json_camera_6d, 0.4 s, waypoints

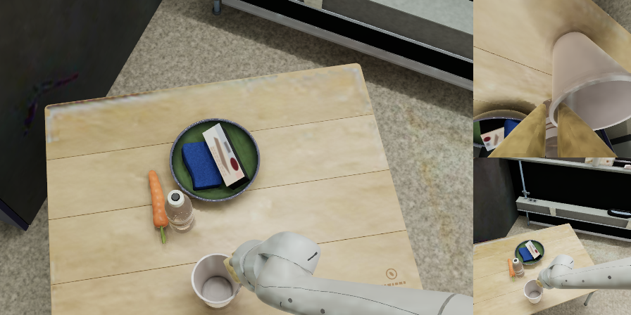R -8 213 1216, -37 10 92, -76 54 -36, 14. Camera 1317, 0 -40 -92
{"arm": {"position": [-0.008, 0.213, 1.216], "rotation": [0.535, 0.837, 0.118, -0.762, 0.538, -0.362], "gripper": 0.014}}

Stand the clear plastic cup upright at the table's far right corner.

{"arm": {"position": [-0.008, 0.213, 1.216], "rotation": [0.535, 0.837, 0.118, -0.761, 0.538, -0.362], "gripper": 0.000}}
